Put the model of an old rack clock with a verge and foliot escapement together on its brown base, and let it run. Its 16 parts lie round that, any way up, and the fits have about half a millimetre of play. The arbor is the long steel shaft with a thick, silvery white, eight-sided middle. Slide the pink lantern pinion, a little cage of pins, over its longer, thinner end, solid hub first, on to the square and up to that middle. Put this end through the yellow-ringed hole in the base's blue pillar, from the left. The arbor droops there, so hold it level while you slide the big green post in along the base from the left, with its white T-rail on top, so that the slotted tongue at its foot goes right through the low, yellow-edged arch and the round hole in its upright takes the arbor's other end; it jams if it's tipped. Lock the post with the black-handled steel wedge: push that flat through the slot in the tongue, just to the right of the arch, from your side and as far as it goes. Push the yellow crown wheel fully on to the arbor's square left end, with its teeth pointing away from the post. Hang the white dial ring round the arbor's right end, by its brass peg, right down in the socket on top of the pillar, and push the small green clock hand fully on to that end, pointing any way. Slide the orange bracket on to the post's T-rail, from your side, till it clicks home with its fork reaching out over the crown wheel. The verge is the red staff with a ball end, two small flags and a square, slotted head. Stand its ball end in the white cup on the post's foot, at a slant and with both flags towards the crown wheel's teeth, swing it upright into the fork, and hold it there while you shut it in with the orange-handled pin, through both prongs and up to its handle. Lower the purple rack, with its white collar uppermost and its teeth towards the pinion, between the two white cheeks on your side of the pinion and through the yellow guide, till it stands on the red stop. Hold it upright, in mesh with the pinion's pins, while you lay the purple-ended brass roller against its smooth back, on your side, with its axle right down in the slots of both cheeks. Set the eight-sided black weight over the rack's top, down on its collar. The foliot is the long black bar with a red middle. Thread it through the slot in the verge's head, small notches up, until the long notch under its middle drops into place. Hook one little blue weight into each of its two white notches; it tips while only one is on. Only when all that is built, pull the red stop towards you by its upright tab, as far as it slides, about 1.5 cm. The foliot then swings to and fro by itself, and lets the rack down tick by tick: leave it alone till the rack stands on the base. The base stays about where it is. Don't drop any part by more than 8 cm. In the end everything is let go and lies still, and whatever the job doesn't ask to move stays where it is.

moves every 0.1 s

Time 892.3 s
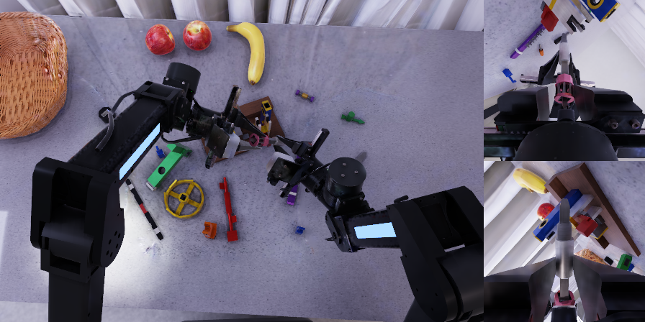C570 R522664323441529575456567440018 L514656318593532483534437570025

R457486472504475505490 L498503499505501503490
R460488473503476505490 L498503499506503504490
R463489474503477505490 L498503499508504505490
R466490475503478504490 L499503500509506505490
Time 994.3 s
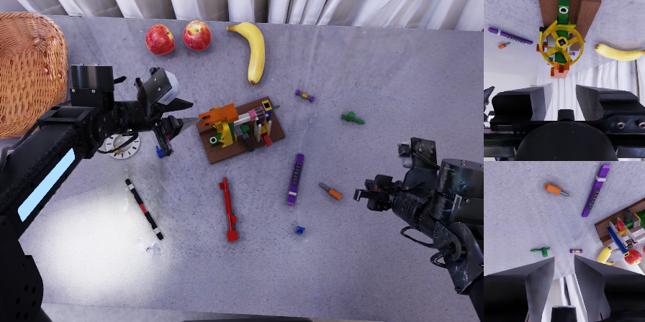C570 R562650295478582553405470507023 L477648329578550538455502589033

R463540525460509500509 L454465480502481502500
R460547519464508494512 L452467473502479502500
R461550513468507490508 L453472467502477502500
R465550506474506488505 L454479461502475501500
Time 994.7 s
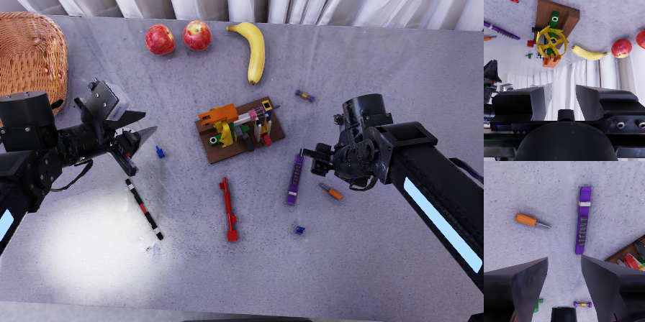C570 R545666304487598516404484523036 L459636317563551559432499573033

R468548502479504487500 L455482458502474501500
R476541499485501490500 L457490456503473500500
R482536498490499493500 L458496453504472499500
R493521497495500496500 L460506451505471498500
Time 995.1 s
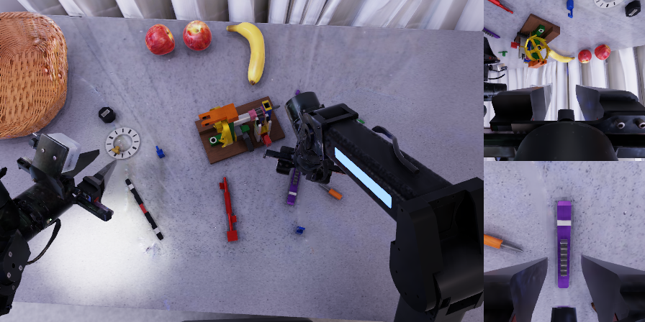C570 R534680306496600500403496524037 L443634298539548579411497546033

R500510497497501497500 L462511451506470498500
R504503498 L467516458506473498500
R505504497 L470519464506475498500
R505505495498501498500 L479520472505482498500
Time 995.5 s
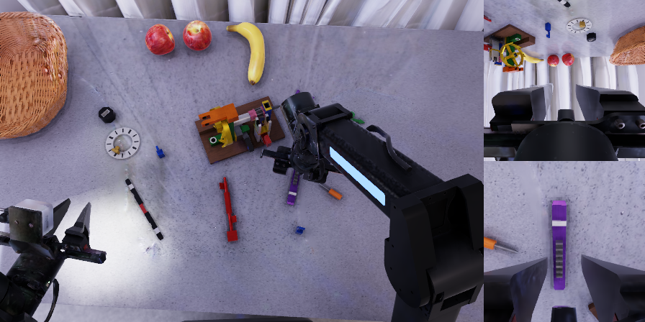C570 R534680306497600500403497524037 L432642281512543590401497514033

R505505495498500498500 L486519478505487499500
R504503497 L493509489503493500500
R502502498 L496500497502497500500
R501501499 L498496501
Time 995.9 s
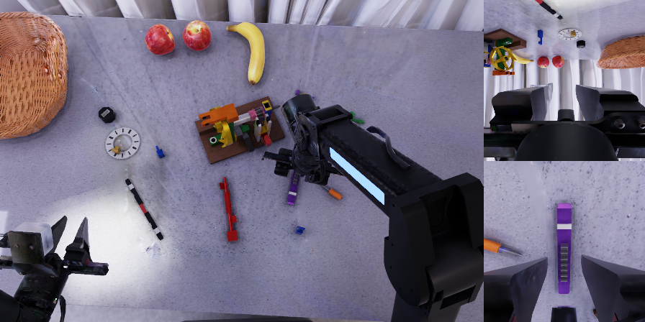C570 R535681305498600499403498525037 L430646277505541591400498506033

L499496501
L499496501
L500496501
L500496501
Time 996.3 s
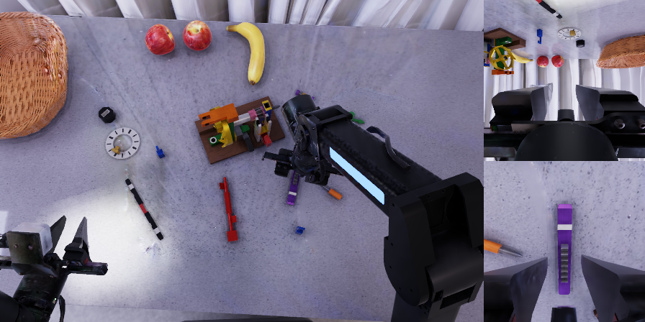C570 R535681305498600499403498525037 L430646277505540592400498506033

L500498500
hold
hold
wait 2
R499504501
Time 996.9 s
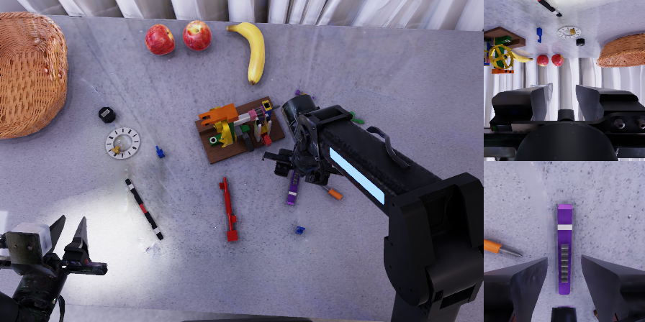C570 R535682305498600499403499525037 L430645277504539592400498506033

R498509503501501501500
R498512503
R499513502
R499512501
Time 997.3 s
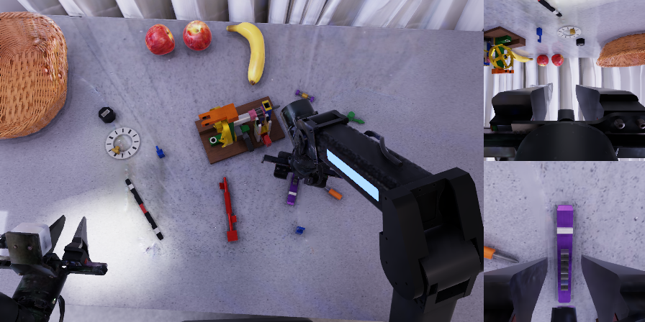C570 R535686305498600499403498525037 L430645277504539592400498506033

R499512501
R499508500500500500500
R499505499
R499502500500500500490
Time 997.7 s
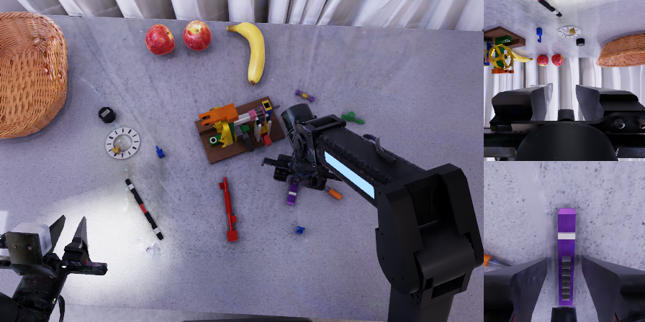C570 R535689305498600498403499525035 L430645277504539592400498506033

R499501501500500500490
R499500501500500500493
hold
hold
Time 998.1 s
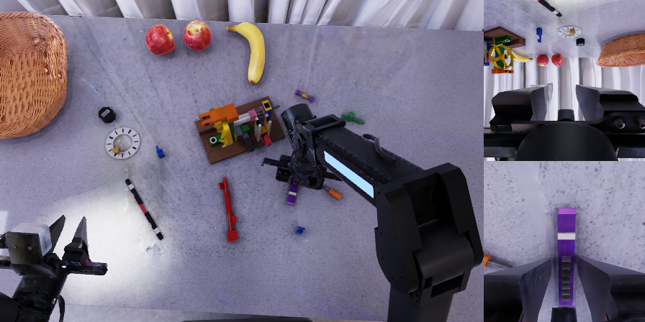C570 R535689305498600498403499525027 L430645277504539592400498506033

hold
R499500500500500500480
R499500500500500500480
R499501500500500500491
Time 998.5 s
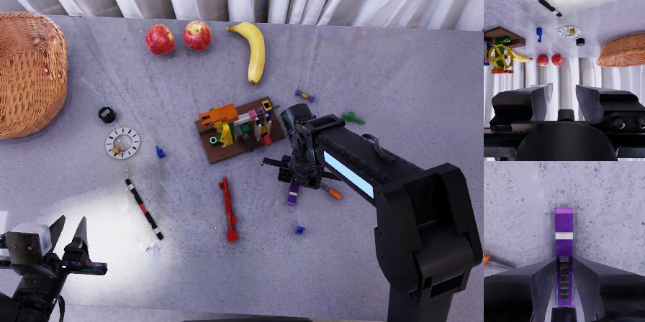C570 R535689305498600498403499525016 L430645277504539592400498506033

R499500500500500500491
R500500500500500501491
hold
hold
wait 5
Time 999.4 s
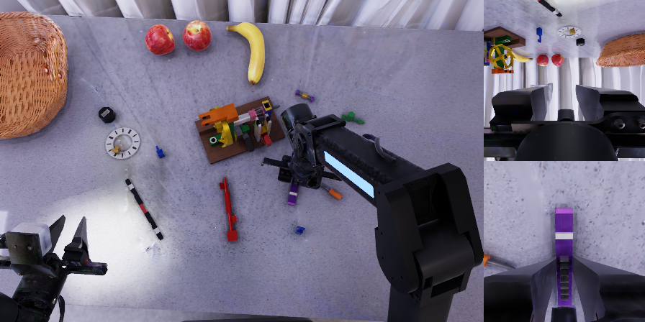C570 R535689305498600498403498524016 L430645277504539592400498506033

hold
R499487494497501500490 L510498503501510508500
R499474489495501500490 L519496506502519516500
R485458487494500505490 L529494510504528522500
R471449490496499509490 L532494511505532525500
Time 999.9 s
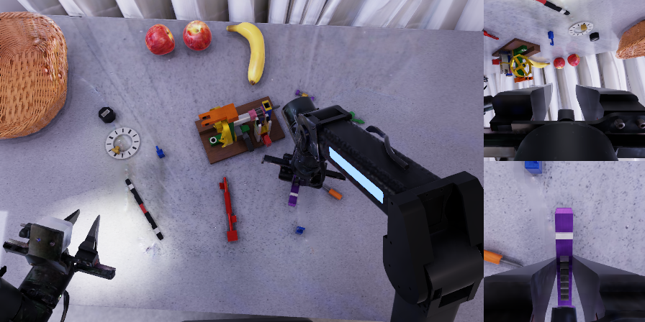C570 R532679302494600493403496525016 L437645279520541589406481530033

R453452486495497515490 L535495510507535525500
R443459481493495518490 L535496510509536525500
R443468478492495517490 L537498509512537523500
R448472478493495515490 L537499508513537522500
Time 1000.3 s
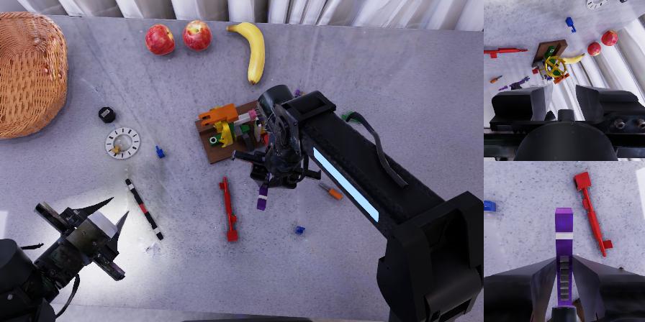C570 R513666296474595484405478520016 L450645283546544577437454563033

R461479484496495511490 L538500506516538520494
R471483491499495508490 L538501504517538518494
R485490497501497504490 L539503502519537515493
R493494499 L540504501521537514500
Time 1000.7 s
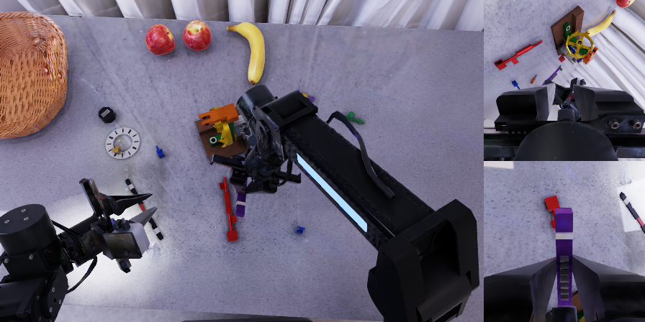C570 R503662293467592481406470516016 L464646286569543558482432571026

R498496500 L540505500523537511494
R499496500 L540506499524536509500
R499497500 L540509496525535506500
R499497500 L541511494525535504500
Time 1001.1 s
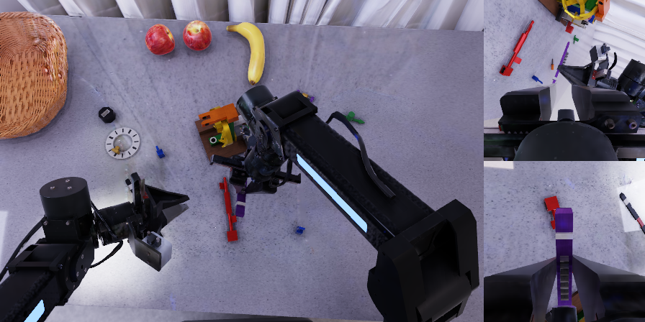C570 R503662293467592481406470516016 L480649286586538534519414548021

R499497500 L539513493523532502500
R499497500 L536514492522528500500
R499498500 L531516491513520500500
L527518491506514500500
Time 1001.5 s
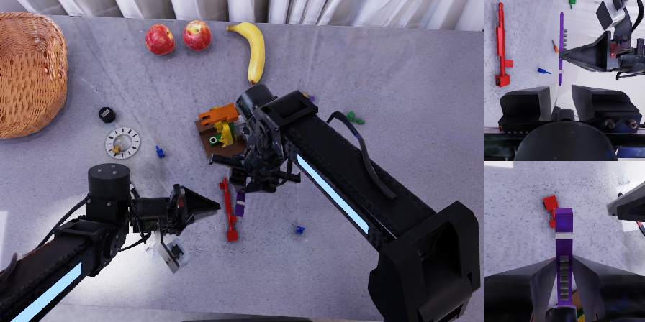C570 R503661293467592481406469515016 L494654284593534514531407520021

L515512494501508500500
L505505497500503500500
L501501498
L500502498
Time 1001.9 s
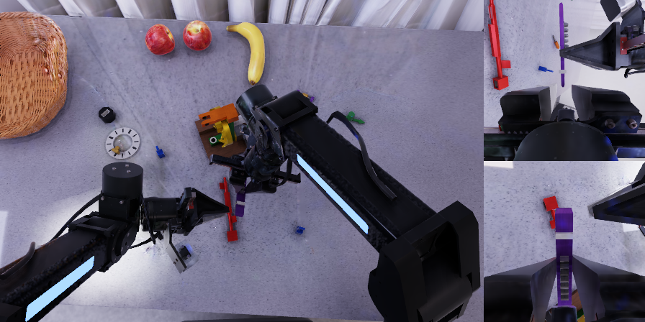C570 R503661293467592481406469515016 L496655283593534510532407517021

L500502498
L500502497
L500502497
L500502498
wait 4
L504501502500499499500
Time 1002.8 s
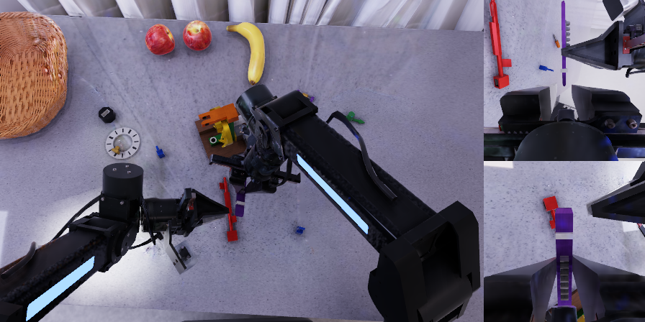C570 R503661293467592481406469515016 L496656283593534510532407518021

L508502505501498499500
L512503505
L514504505
L513505504
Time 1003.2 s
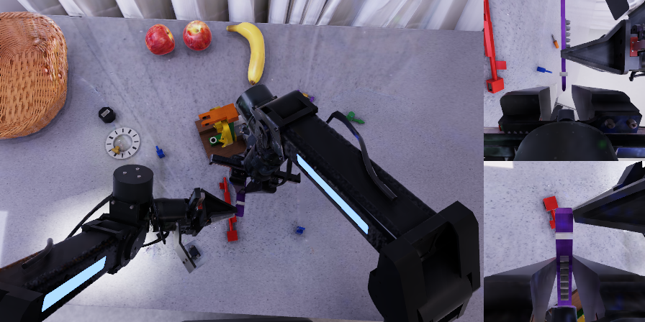C570 R503661293467592481406469515016 L501657283594533510531407518021

L511504503500499501500
L507504501
L505503500500500500500
L503502501501500500493
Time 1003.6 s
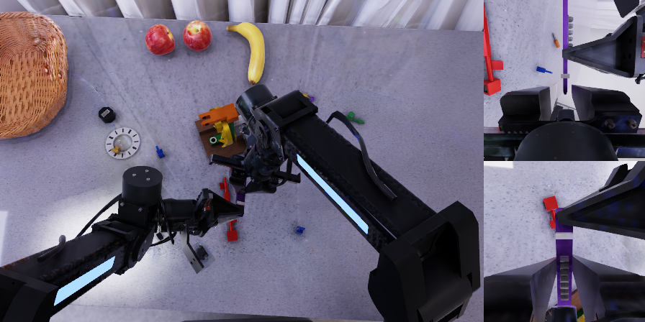C570 R503661293467592481406469515016 L503659283594533509531407519020

L502500501501500500493
L501499502
L501499502
hold
hold
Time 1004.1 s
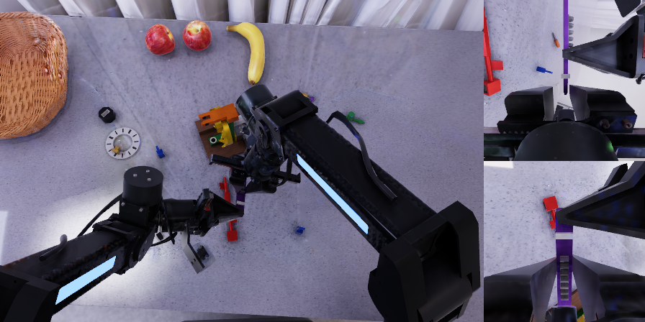C570 R503661293467592481406469515016 L503659283594533509531407518015

L501500501501500501485
L500500501501500501485
L499501501500499501495
L499501501500499500495
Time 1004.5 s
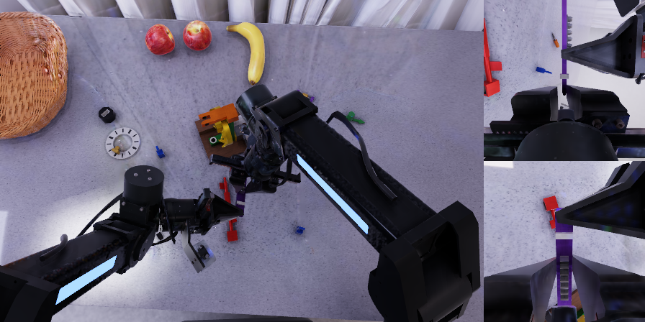C570 R503661293467592481406469515016 L504659283594533509531407518006

L499501501500499500495
hold
hold
hold
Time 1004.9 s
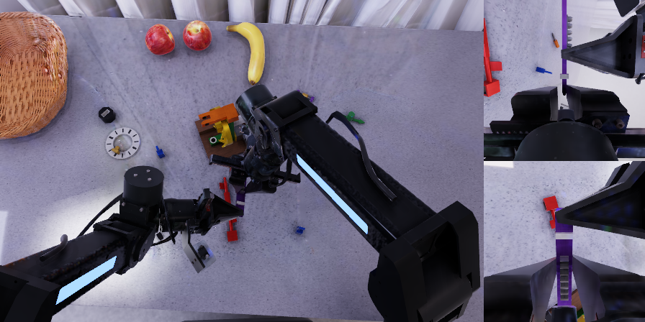C570 R503661293467592481406469515016 L504659283594533509531407518006

hold
R500500500499500500514
R500500500499500500510
R500501500499500500507
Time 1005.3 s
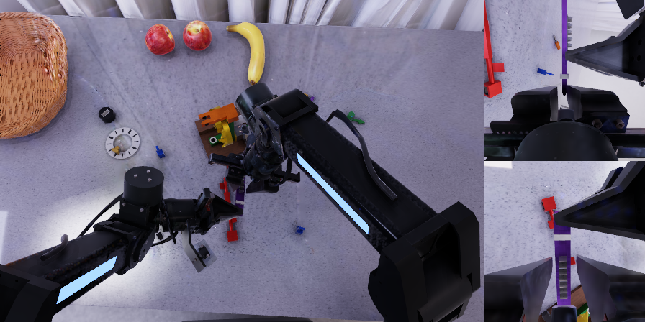C570 R503660293466592481406468515026 L503659284593534511532407518006

R501503500 L501498498
R501503500 L501498498
R501502500 L501498498
R505489503501499500500 L501498498
R509475507503497502500 L501498499
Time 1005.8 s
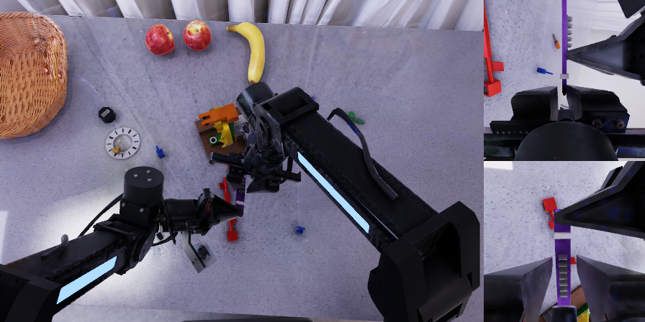C570 R503659293466592481406469515026 L503659283594534510532407519006

R524466517513498507500 L507489505490500496495
R537462524523499511500 L513480510479498493495
R551462524531500512500 L519468519471497491495
R557463519535499511500 L522463523467497491495
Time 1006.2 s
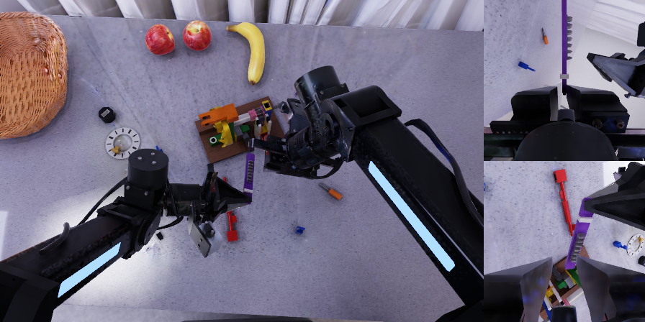C570 R517648299457590501410457508026 L507652288596528506524410537006

R562466509538499506500 L524456528464496491495
R564469503541500502500 L525454530461496492495
R564474493544501496500 L523455535459493494495
R564478487546502492500 L521458539459490496495
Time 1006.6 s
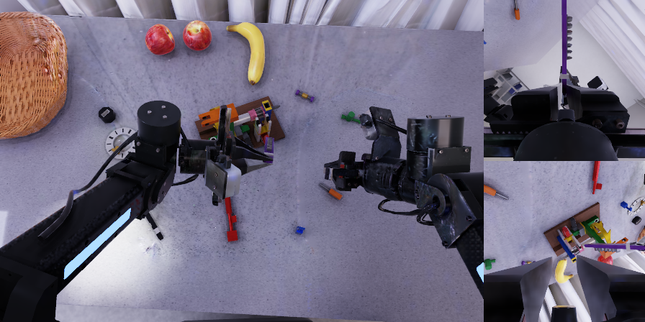C570 R546638297456576548411456488026 L517633302599516502509436576006

R558486480544503486500 L514467543461486497495
R554491476543504482500 L509475546463482499495
R545499475537505479500 L497494552468476501495
R538502477532506478500 L488507556472471503495
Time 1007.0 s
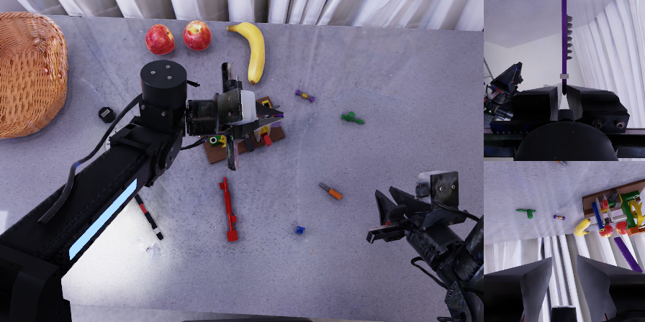C570 R566640286475553581403483481026 L519625319597518517488473595006

R527507481523506482500 L486517555478472502495
R521511483515506487500 L489517551484475500495
R510504492509503493500 L499520535491485500495
R503496499505500497500 L507522520496493500495
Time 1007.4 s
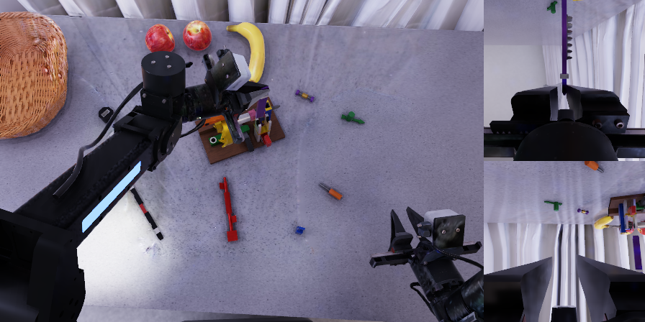C570 R573645279488544589401498487026 L515633334590525537464492593006

R499490503505499498500 L508514509
R499491503504499498500 L505504505
R499492502504499499500 L501496506503499500495
R500494502503499499500 L500496506503499500495
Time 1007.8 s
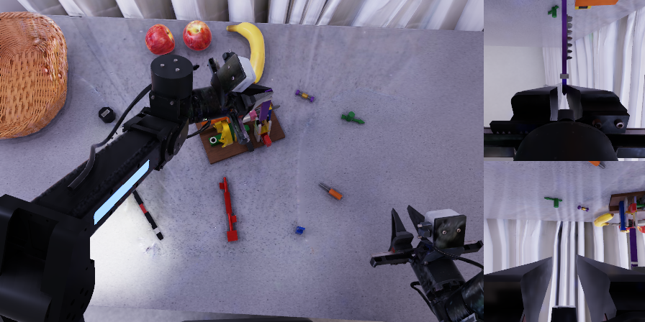C570 R573644280488542590401499487026 L517636334590525536464494593006

R500495502 L500498504503499501495
R499497501 L500500503
R499497500 L500500502
R500498500
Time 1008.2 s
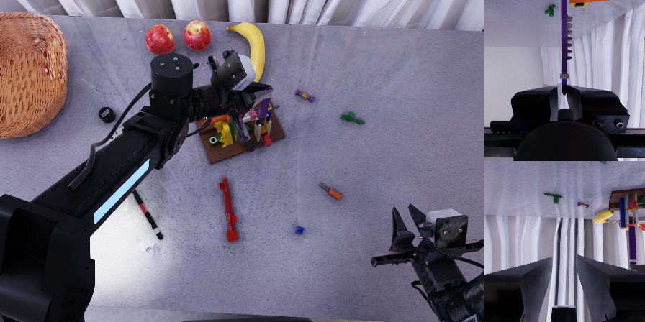C570 R573643280488540591401500486026 L516636335589525538463492593006

hold
hold
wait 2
L500501500
L500502500
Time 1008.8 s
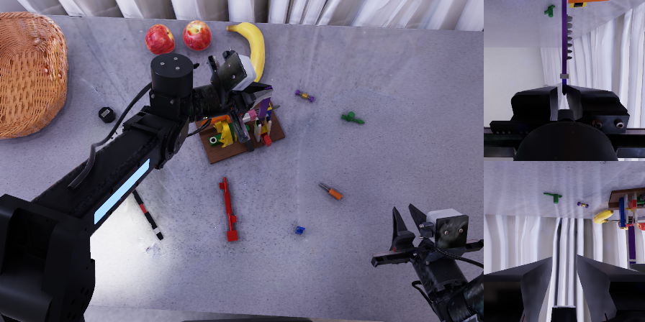C570 R573643280487540591401500486026 L516636335589525538463491593006

L500503499500500499495
L501503498
L500502498
L500502498
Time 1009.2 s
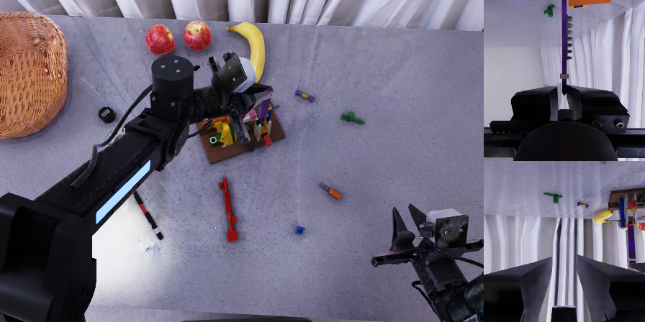C570 R573643280487540591401500486026 L517636335589524538463490593006

hold
hold
hold
hold
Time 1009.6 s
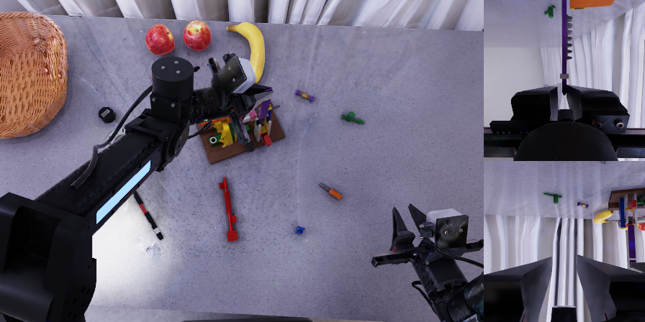C570 R573643280487540591401500486026 L517637335589524538463491593006

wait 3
L500501501
L500504502
L500507502
L500509502
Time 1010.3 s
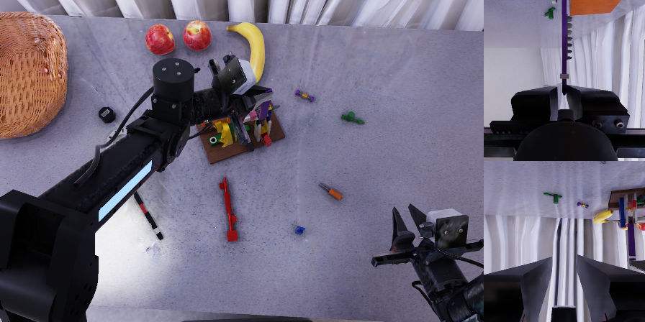C570 R573643280487540591401500486026 L517638335589524538463491593006

L500506501
L500506500
L500507500
L500507501
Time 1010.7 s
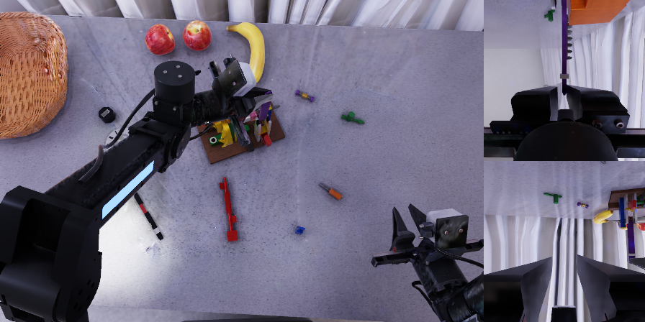C570 R573643280487540591401500486026 L517640335589524538463491593006

L500508501499500499495
L500508501
L500507501
L500507501499501500495
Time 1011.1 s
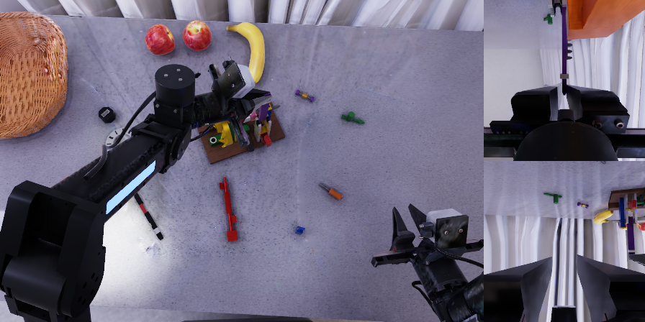C570 R573643280487540591401500486026 L516643336589524538463492592006

L500507501498501500495
L500506500
L500506501
L500507501498500499495
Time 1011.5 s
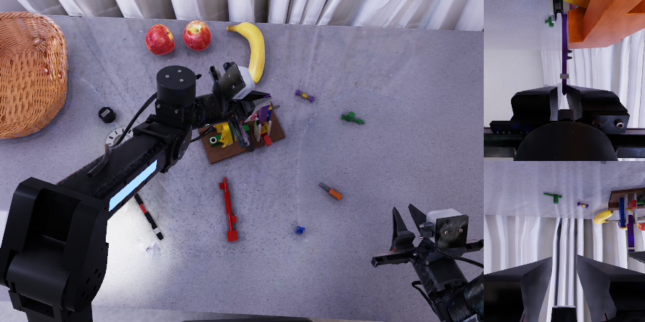C570 R573643280487540591401500486026 L516645336590524537463493593006

L500507501
L500506502
L500507502498501499495
L500506502
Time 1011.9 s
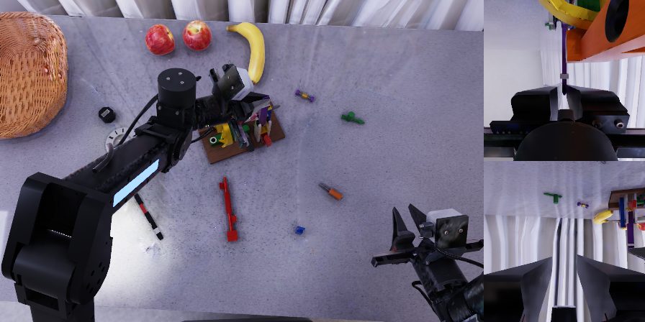C570 R573643280487540591401500486026 L516647337590524537463496593006

L500505502498501499495
L499507503
L499508503
L499508503
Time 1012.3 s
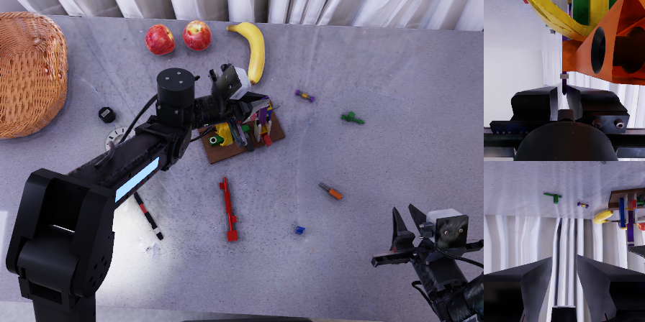C570 R573643280487540591401500486026 L516649337590523536463498593006

L499506502
L500505501
L500505501
L500506501
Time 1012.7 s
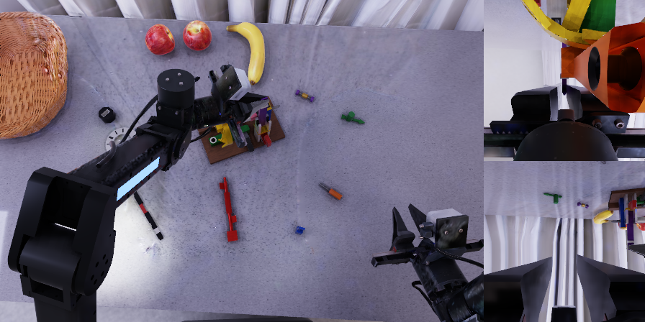C570 R573643280487540591401500486026 L516650338590523536463498593006

L500506501
L500505501
L500504501
L500503501
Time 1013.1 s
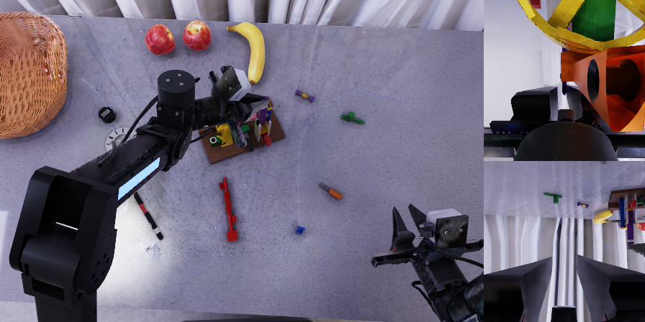C570 R573643280487540591401500486026 L516650338590523536463498593006

L500503501
L500503501
L500503501
L500503501
L500502501
L499502501
L499503501
L499502501
L499502501
R505495509493506506500 L500502500
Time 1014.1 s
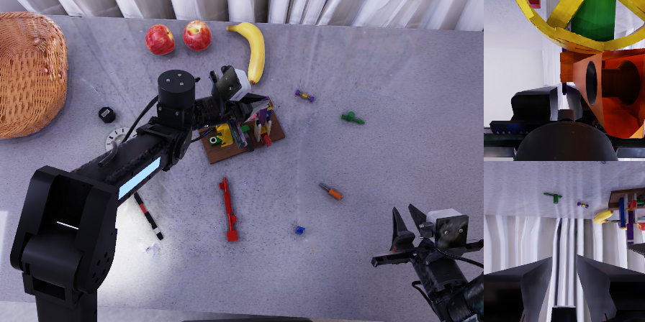C570 R573643281487542590401499486026 L516650338590523536464498593006

R510491517486512512500 L500501500
R512484534481515514500
R511482545479516514500
R506486556480516512500
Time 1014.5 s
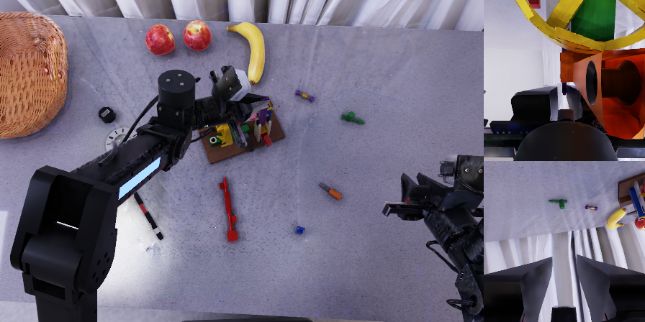C570 R576636296493560580402483504026 L516650338590523536464498593006

R501493560481516509500
R494505561482515506512
R490511560483514504512
R485520558484514502518
